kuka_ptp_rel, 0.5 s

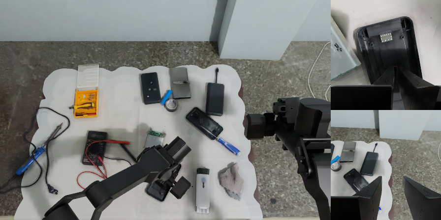R joints 1 69 73 -44 0 -1, 349 -278 295, 77 0 -64, 2 -100 2, 27. L joints -47 109 69 -41 -1 -6, 251 11 24, 12 -11 -99, -67 -74 0, 2. Camera 44 8 924, 45 0 -89, 0 -100 0

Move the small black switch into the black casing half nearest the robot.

L: PTP_REL {A1 -0.07, A2 -0.06, A3 -0.15, A4 0.06, A5 -0.16, A6 -0.20}
L: GRIP(19.3)
